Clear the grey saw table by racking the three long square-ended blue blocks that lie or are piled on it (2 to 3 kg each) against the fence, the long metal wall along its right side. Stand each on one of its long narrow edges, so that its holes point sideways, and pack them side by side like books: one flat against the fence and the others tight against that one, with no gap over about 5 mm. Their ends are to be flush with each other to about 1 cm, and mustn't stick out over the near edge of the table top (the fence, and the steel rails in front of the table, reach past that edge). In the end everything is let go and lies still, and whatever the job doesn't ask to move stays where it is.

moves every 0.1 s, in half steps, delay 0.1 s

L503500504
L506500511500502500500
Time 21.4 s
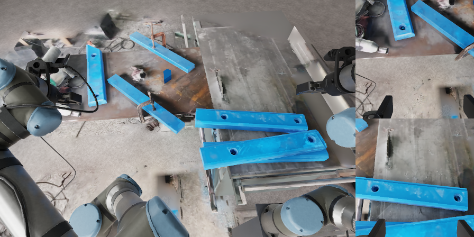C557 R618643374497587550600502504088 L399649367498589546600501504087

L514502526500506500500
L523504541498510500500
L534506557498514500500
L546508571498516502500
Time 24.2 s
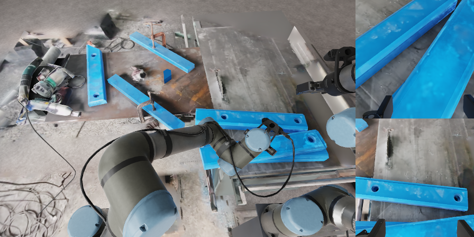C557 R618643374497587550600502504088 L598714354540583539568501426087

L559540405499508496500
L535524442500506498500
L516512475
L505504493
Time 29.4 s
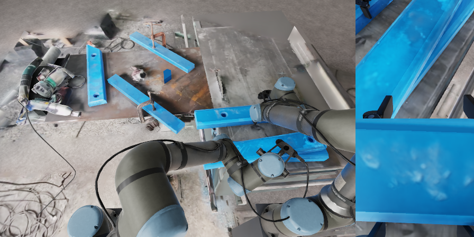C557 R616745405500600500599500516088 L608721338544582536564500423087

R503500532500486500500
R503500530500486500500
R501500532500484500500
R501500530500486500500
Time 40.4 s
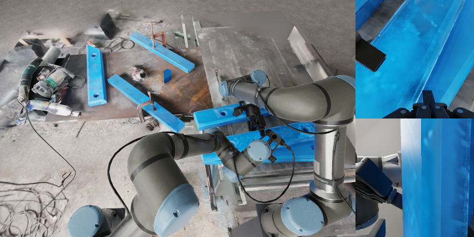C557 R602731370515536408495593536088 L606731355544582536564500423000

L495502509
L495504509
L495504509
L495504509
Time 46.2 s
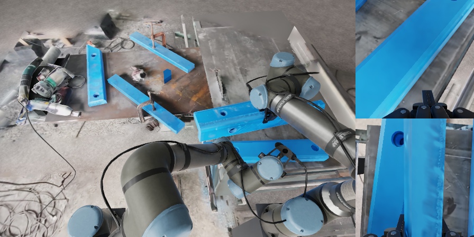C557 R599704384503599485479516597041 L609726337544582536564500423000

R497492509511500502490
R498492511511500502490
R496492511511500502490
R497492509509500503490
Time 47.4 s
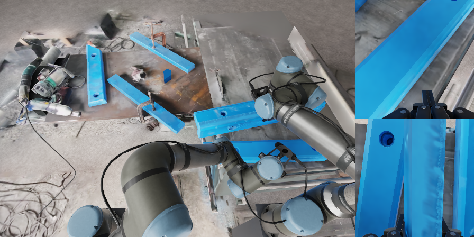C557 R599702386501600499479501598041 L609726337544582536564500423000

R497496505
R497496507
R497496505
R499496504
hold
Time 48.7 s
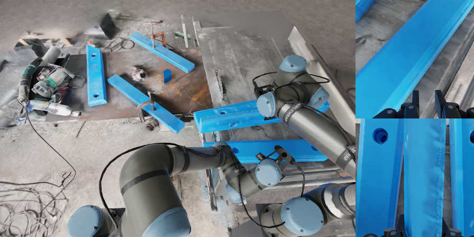C557 R602702388500600500486500599041 L606726336544580542561508421030

R526506510500512500490 L481498495517508505539
R530508511500516500490 L477498496521508507527
R522506509500514500490 L483498497515506504515
R524508508498514500490 L481498497515506504500
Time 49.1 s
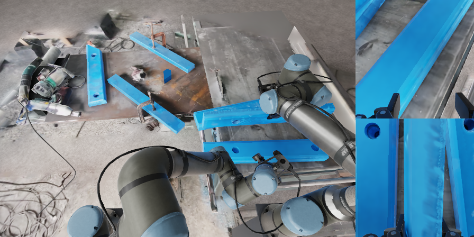C557 R607702390500600500494500600041 L602725336543576548557518420073

R526506510500514500490 L481498495517508503500
R530508511500516500490 L477498494521508507500
R522506511500512500490 L483498495515506504500
R524506510498512500490 L483498497515506504500
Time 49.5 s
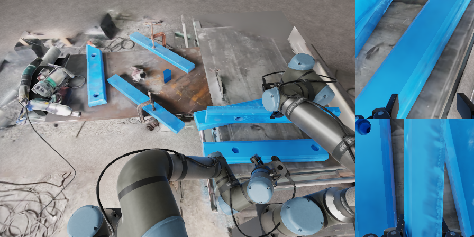C557 R612704392500600500503500600041 L599725335543572554553528420075

R524506510498514500490 L481498495517508503500
R530508511500518500490 L477498494519508507500
R523508506500514500490 L481500495515506506500
R522506509500512500490 L481502497515506506500
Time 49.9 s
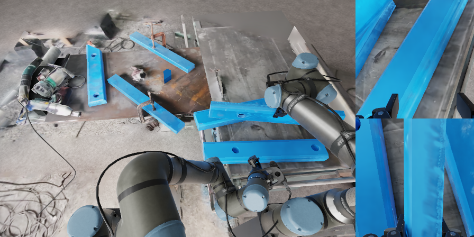C557 R616704393500600500512500599041 L595724334544567560548538421075

R526506508498512500490 L481502495517508505500
R530506511498516500490 L477504494519508507500
R524506508498512500490 L481504495515506506500
R522506509500512500490 L481504497515506504500
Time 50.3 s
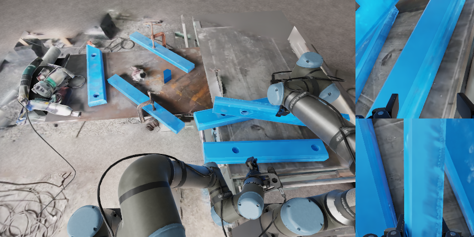C557 R621705395500600500520501598041 L592724333545562565544548424075

R524508510500514500490 L481504495517508505500
R530508511500516500490 L477504494519510507500
R524506510498512500490 L481504495515508506500
R524506508500512500490 L481504495515506504500
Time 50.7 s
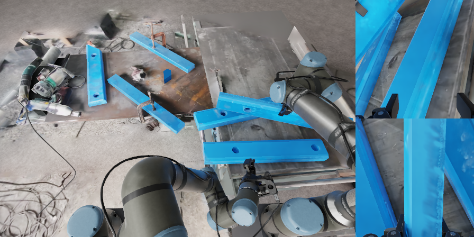C557 R626706397500600500528501596041 L588724332546556569539557427075

R524506510500514500490 L481504495517506505500
R530508511500516500490 L477504494519508507500
R524506508498512500490 L481504497515506506500
R524506508498512502490 L481504495515506504500
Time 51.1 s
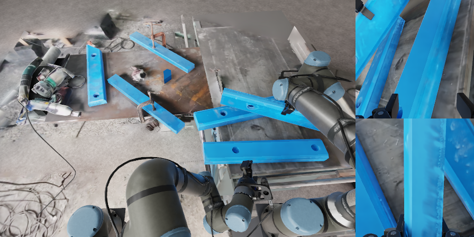C557 R630707399500600500536500593041 L584723331548550572534565432075

R524506508498512502490 L481502495517506505500
R530508511500516500490 L477502494519508507500
R524506508500512500490 L481502495515508506500
R524506510500512500490 L481504495515508506500
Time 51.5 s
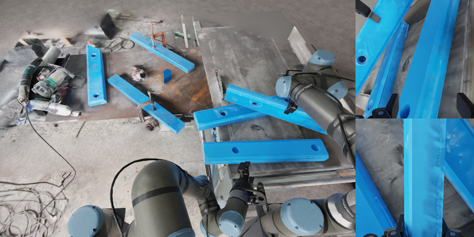C557 R635708401499600499544501590041 L581723330549543575529573439075

R526506510498512500490 L481504495515508506500
R528506512498514500490 L477504494519508507500
R524506508498512500490 L481504495515506506500
R524506508500512500490 L481504495515506506500
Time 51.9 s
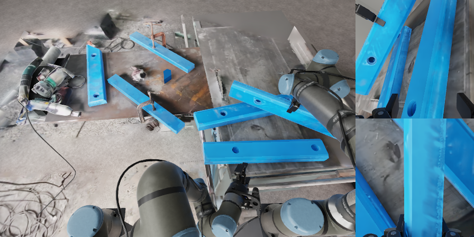C557 R640709403499600499551501586041 L577723329552537577524580445075

R524506508500512500490 L481504495515506506500
R530506511500514500490 L477502494519508505500
R524506508500512500490 L481504495515506506500
R524506508500512500490 L481504495515506506500
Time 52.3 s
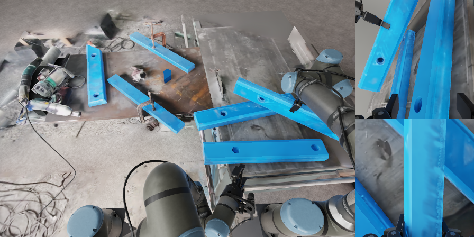C557 R644709404499600499557501582041 L574722328554531578520586453075

R524506510498512500490 L481504495515506506500
R530506511498514500490 L477502494519508505500
R524506508498512500490 L481504497515506504500
R523506506500512502490 L481504497513506506500
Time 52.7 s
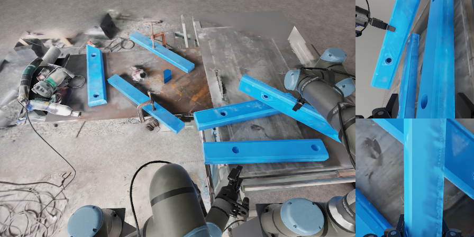C557 R649710406499600499564501577041 L570722327557524579515591461075

R524506510500512502490 L482506499513506506500
R531506513500514500490 L477504498517508505500
R522506511498510500490 L482506499513506504500
R524506508498510500490 L482504499513504504500
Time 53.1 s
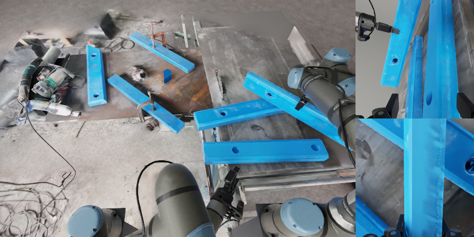C557 R654711408499600499569501572041 L566722326560518578511594469075

R526506508498512500490 L482506499511504504500
R530506511500514500490 L478506500515506504500
R524506508500512500490 L482506499511506504500
R524506508500510500490 L482506499511504504500
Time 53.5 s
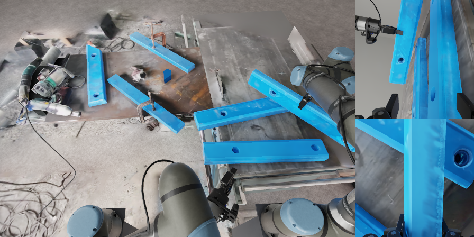C557 R659712410499600499574502567041 L563722326562513578509597476075

R524506510500512500490 L482506499511504504500
R530506511500514500490 L478508502513504504500
R524506508500510502490 L482508501509504505500
R524504508498510502490 L482508501509504503500
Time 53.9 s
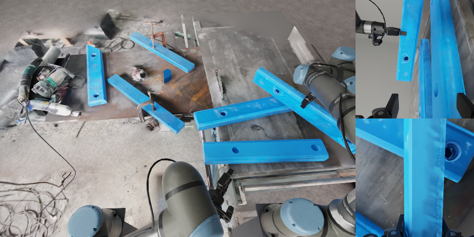C557 R664713412498600499580502560041 L559723326564509577506599484075

R524504510498510500490 L480508501509504503500
R530506511498514500490 L476510502511504504500
R524506508500510500490 L480508503509504505500
R524506508500510500490 L478510504509504503500
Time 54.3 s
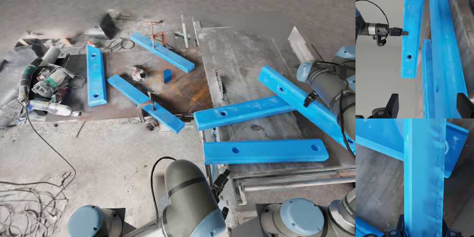C557 R668713414498600499583502556041 L556724326565506575504599489075

R524504508500510500490 L474512504509504503500
R530504511500514500490 L470514505511504504500
R524504508500510500490 L476512504509502505500
R522506509498510500490 L477512506507502503500
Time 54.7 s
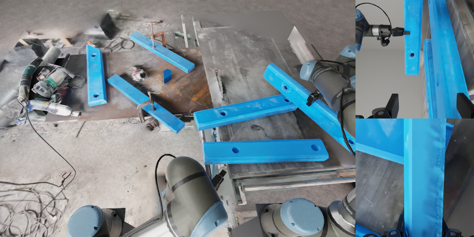C557 R673713416498600500587502549041 L551725326567502574502600496075

R524506510498510500490 L475514506504502501500
R530506511498512502490 L471516509506502501500
R524506508500510502490 L477514506
R524504508500510502490 L477514508502502502500
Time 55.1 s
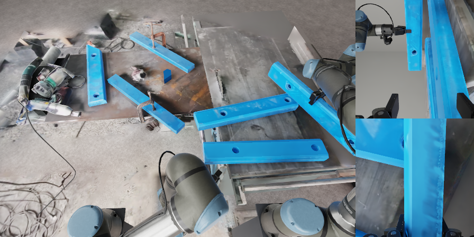C557 R677714417498600499590502544041 L547727327568500573501600498075

R524504508500510500490 L475516510
R530504511500510500490 L472518513502502502500
R523506506498508500490 L477516508
R524506508498510500490 L477516508
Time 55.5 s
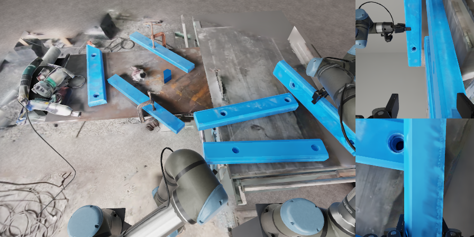C557 R682715419498600500592502539041 L543729329569500572501600500075

R524506508498510500490 L475518510
R530506511500512500490 L472520513
R524504508500508500490 L478516512
R524504508500508500490 L477516510
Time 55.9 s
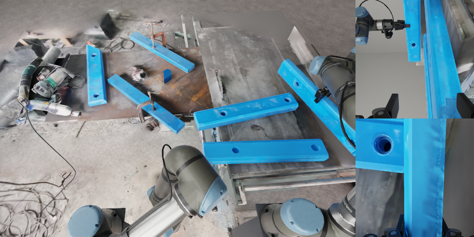C557 R687715421498600500594502533041 L539731330569499572501600500075

R524504508498508500490 L475516510
R530504511498512500490 L471520511
R524504508498510500490 L477516510
R524504508500508500490 L478518512
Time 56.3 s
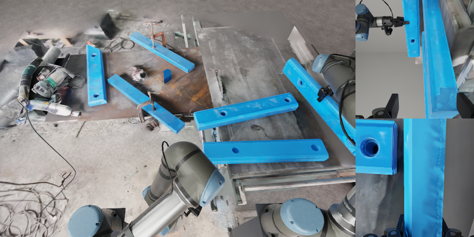C557 R691716423498600499596502527041 L534734332569499572501600500075

R526506508500508502490 L476518512
R530506511500510502490 L472520513
R524504508500508500490 L477516508
R524504508498508500490 L481514509
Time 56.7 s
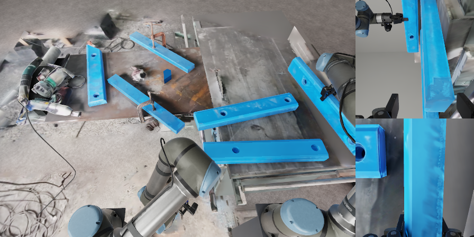C557 R696716425497600500598503522041 L530737334569499572501600500075

R526504510498508500490 L484514513
R531504513498510500490 L483516517
R521504507500506500490 L486514512
R523504506500506500490 L492512513
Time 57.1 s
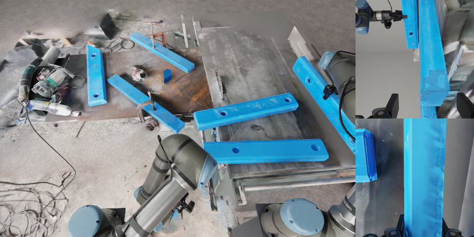C557 R701716427497600499599503517041 L527739336569499572501600500075

R526504508500506502490 L498510514
R531504513500508502490 L501510520
R522504509500506500490 L501508516
R522504509498506500490 L507506519
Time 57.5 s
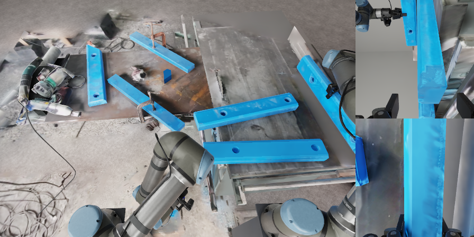C557 R706717428497600500599503513041 L527740339569499572501600500075

R524506508 L514506522
R528506512500506500490 L521504527
R519508505 L513500518
R513510506 L515500518
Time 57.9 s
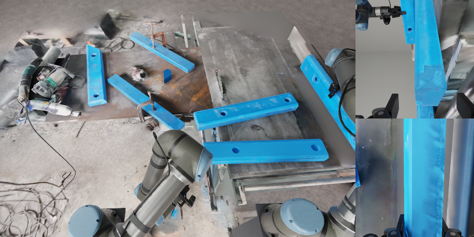C557 R710717430497600500599503510041 L529741343569500572500600500075

R511516504498502502490 L517500519
R511520504 L522500525
R509518503 L520498521
R504520501 L517500519
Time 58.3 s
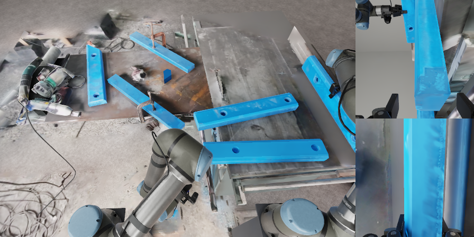C557 R713720431497600499600503508041 L533741347569500572500600500075

R502520502 L515500518
R500522500 L515500516
R500522498 L512500514
R500520498 L512500514
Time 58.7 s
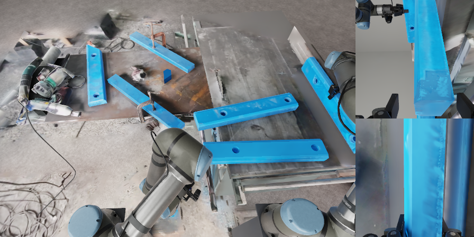C557 R713723431497600499600503508041 L535741349569500572500600500075

R500518498 L510500513
R498516498 L508498511
R498514498 L508498509
R498514498 L508500509
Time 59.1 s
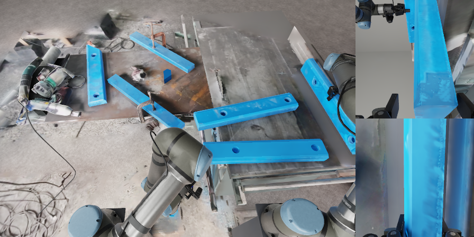C557 R713726431497600499600503508041 L537741351569500572500600500075

R498514498 L508500509
R498514498 L507500507
R498512498 L505500507
R498512498 L505500507
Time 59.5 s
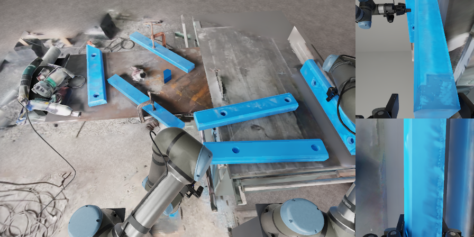C557 R713727431497600499600503508041 L538741352569500572500600500075

R498510500 L505500505
R498510498 L505498505
R498508498 L505500505
R498508500 L505500505
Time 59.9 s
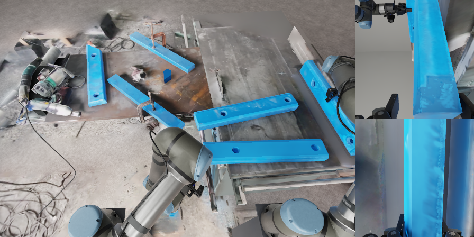C557 R713728431497600499600503508041 L539741353569500572500600500075

R498508500 L505500505
R498510500 L503500506
R498508500 L503498506
R498510498 L505500505
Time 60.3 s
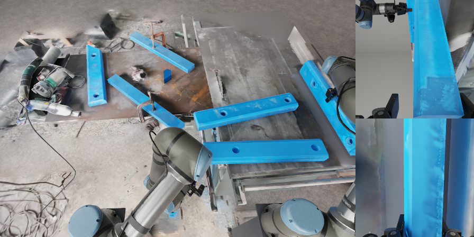C557 R713729431497600499600503508041 L540741354569500572500600500075

R498510498 L505500505
R498510498 L505500505
R498510498 L503500506
R498508498 L503498504
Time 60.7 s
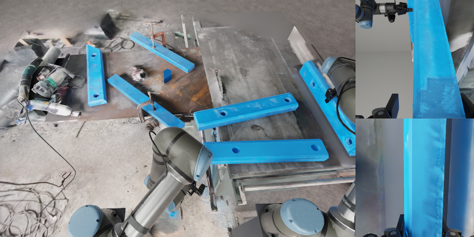C557 R713730431497600499600503508041 L540741355569500572500600500075

R498506498
R498504498
R498504498
hold
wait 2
